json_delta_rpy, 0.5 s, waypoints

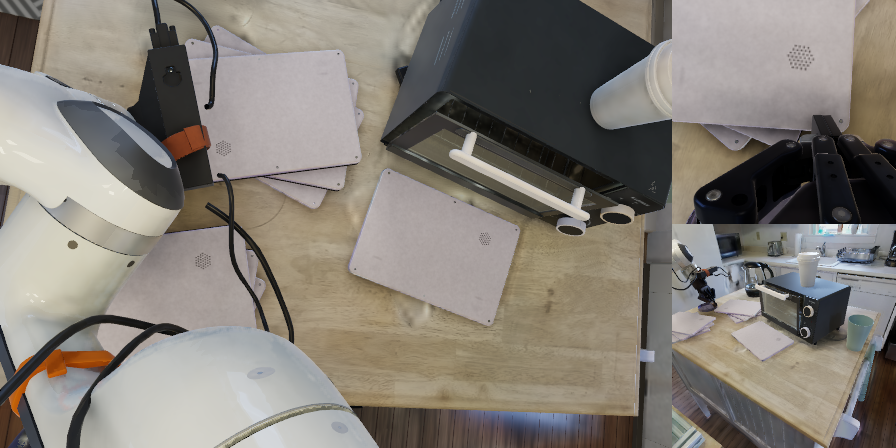R 588 227 55, 10 -40 -91, -98 -21 -1, 2. Camera 454 202 735, 7 -26 -96, -3 -97 26

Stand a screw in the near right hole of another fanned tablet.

{"arm": {"position": {"x": -56.4, "y": -143.3, "z": 5.3}, "rotation": {"roll": -35.5, "pitch": -6.6, "yaw": 2.9}, "grip": 0.00}}
